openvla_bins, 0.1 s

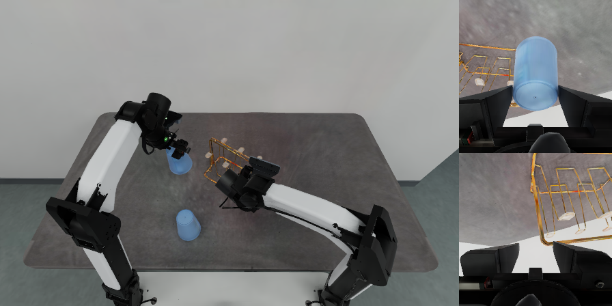R 97 85 751, 30 -20 93, -87 -45 18, 49. L -181 -10 753, 16 32 93, -89 -37 28, 60. Camera 823, 0 -63 -78

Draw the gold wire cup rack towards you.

117 126 134 121 132 131 141 125 121 132 130 133 126 58
